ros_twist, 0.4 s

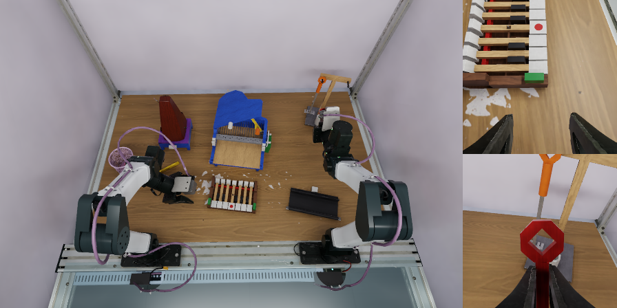R 442 -320 181, 95 -6 -30, -2 -99 15, 9. L 189 169 87, -10 -70 -71, -99 14 1, 43. Camera -146 26 968, 50 0 -87, -1 -100 -1

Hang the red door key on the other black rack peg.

right_twist: {linear: {x: 0.049, y: -0.080, z: 0.017}, angular: {x: 0.11, y: -0.31, z: -0.21}}
right_gripper: {position: 0.000}
left_twist: {linear: {x: 0.000, y: 0.000, z: 0.000}, angular: {x: 0.00, y: 0.00, z: 0.00}}
left_gripper: {position: 0.043}
